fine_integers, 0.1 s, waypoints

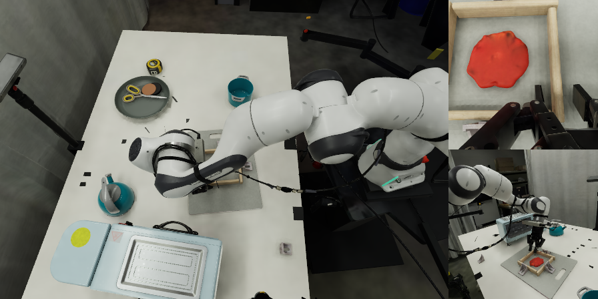R 615 -11 35, -54 0 -84, -1 100 1, 38. Camera 585 343 930, -4 -48 -88, -100 8 0
61476,-1115,3453,148,-25686,-38,3794

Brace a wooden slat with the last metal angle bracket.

61269,-1129,4436,169,-25572,57,3874
